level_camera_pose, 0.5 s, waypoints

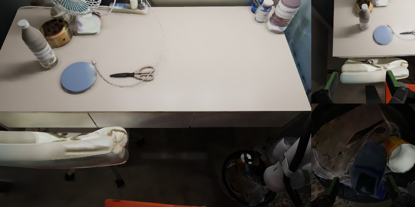R 488 1132 198, -4 99 -13, 7 14 99, 89. L -449 301 265, -1 86 50, 100 1 0, 90. Camera 1445, -1 89 46, 100 1 0
R622783300496599487507514599089 L388575316499586550600501500090

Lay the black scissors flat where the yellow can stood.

R619723300497599486506514599046
